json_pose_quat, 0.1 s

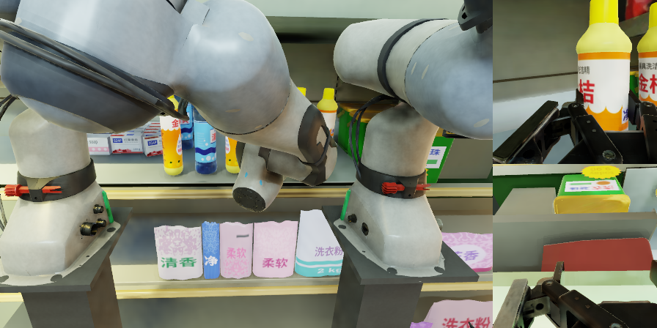R 141 -517 411, 50 -2 -86, 1 100 -1, 88. L 298 -182 139, 89 -42 19, -42 -91 -6, 45. Camera -533 0 369, 92 -6 -38, -5 -100 2
{"right": {"position": [0.141, -0.517, 0.411], "rotation": [0.260, 0.004, 0.966, -0.008], "gripper": 0.088}, "left": {"position": [0.298, -0.182, 0.139], "rotation": [0.149, 0.615, -0.157, 0.758], "gripper": 0.045}}

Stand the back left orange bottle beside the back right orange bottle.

{"left": {"position": [0.292, -0.179, 0.144], "rotation": [0.172, 0.607, -0.134, 0.764], "gripper": 0.005}}
